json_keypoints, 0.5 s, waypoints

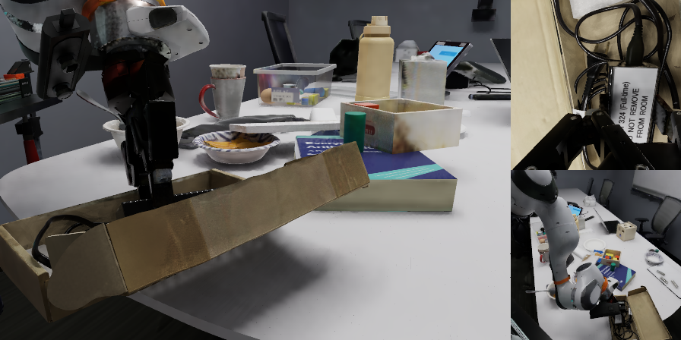R 419 -231 38, 18 -50 -85, -42 74 -53, 46. Camera 505 -665 210, 4 95 -30, 100 -4 0
{"arm": {"points": [397.4, -170.6, 139.9, 432.5, -255.1, 55.6, 404.8, -206.5, 21.0]}}

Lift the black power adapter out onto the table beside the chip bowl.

{"arm": {"points": [405.4, -186.1, 152.0, 422.1, -237.0, 43.9, 409.7, -216.6, 35.3]}}
